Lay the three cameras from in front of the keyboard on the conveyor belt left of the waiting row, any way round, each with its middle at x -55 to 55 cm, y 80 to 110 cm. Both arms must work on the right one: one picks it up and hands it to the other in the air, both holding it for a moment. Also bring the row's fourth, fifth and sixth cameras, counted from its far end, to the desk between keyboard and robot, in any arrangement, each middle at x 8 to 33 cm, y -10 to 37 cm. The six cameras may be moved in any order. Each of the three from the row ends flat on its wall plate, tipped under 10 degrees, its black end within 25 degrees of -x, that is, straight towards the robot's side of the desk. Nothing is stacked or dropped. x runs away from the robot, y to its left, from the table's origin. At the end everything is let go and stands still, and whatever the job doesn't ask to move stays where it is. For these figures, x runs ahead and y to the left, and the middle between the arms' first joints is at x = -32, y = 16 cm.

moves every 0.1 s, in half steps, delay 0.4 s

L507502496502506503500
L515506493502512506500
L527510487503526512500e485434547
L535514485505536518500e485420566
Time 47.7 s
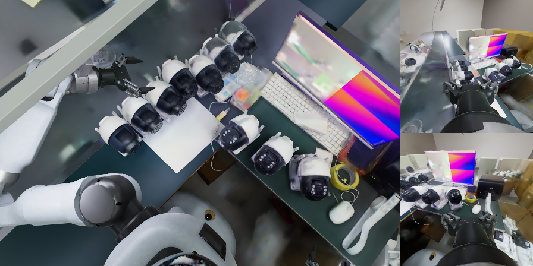C575 R609744214540555573588500452102e502704113 L464700353572556542547505412102e368674247

L543522477507544522500
L547522477510550522500
L550522478511552524500
L551520479511552524500
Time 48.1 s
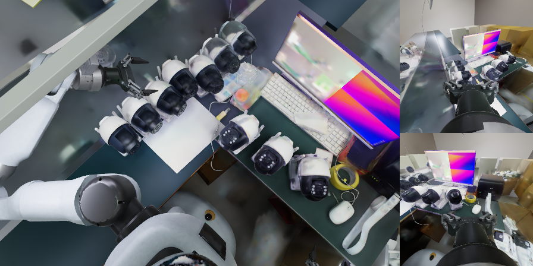C575 R609744214540555573588500452102e502704113 L468701350573559534535510407102e367668253

L550522478511552521500
L548522479511552521500e534498602
L548524479513550520500e542504599
L553520478514552517500
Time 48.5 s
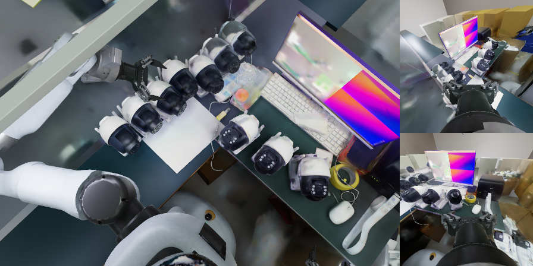C575 R609744214540555573588500452102e502704113 L478706344570570512497519402102e368659272

L549524476514552517500
L548524479515552516500
L550524478515554516500
L550524478515554516500
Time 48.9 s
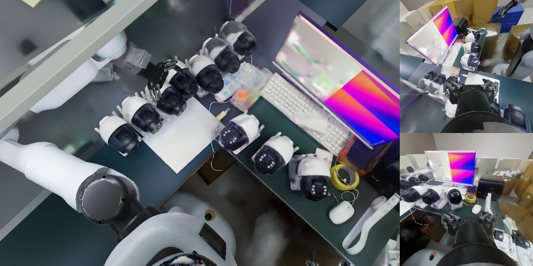C575 R609744214540555573588500452102e502704113 L488711338560580494458525413102e375657293

L550526478516554514500
L548528479516554514500
L549530476515552512500
L549530476516554511500
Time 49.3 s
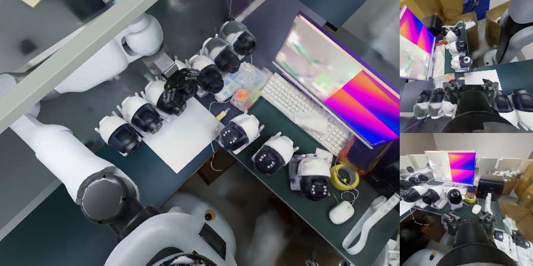C575 R609744214540555573588500452102e502704113 L497717333545588483426526439102e388656311

L547532477516554511500e583474551
L550532475515554509500e587466547
L549530480519554507500
L551530479518554505500
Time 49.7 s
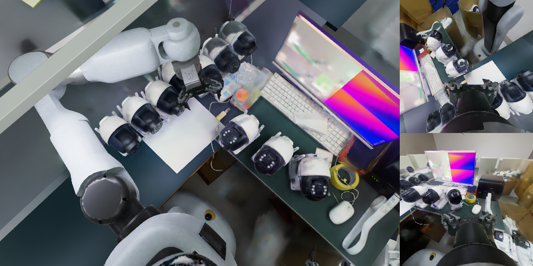C575 R609744214540555573588500452102e502704113 L506723328529593480406524475102e403654325

L553532475516556506500
L552536474515556505500e590470526
L553536475515554502500e586464519
L551536479518554503500
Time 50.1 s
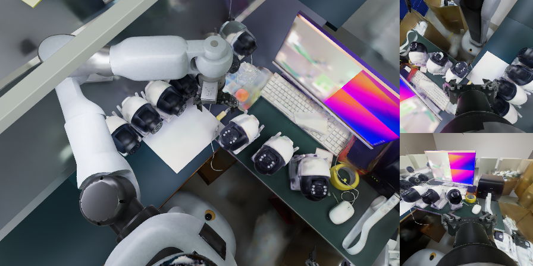C575 R609744214540555573588500452102e502704113 L515729324516597483403519516102e420649334

L547534477515550502500
L543532475510544501500
L530524483507532500500e548478500
L520518490504520500500e537470498
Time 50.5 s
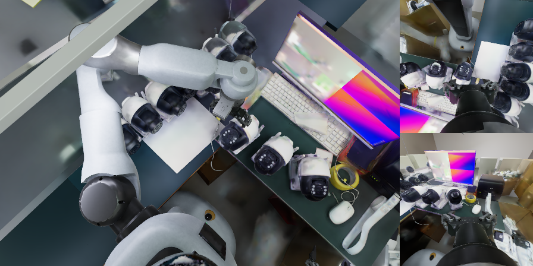C575 R609744214540555573588500452102e502704113 L525736321509599491417512555102e438645338

L507506500504510500500
hold
hold
hold
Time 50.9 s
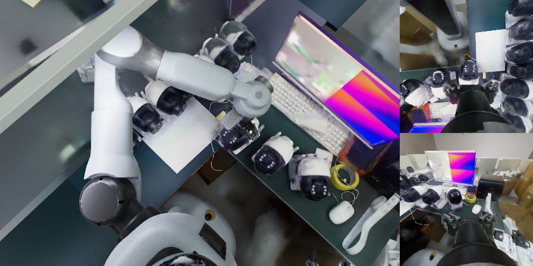C575 R609744214540555573588500452102e502704113 L533742317507600496436508576102e449643340

hold
L494512494500498500500
L488524489
L475546480498496501500
L469560474498494501500e498514501
L472566478e506516501
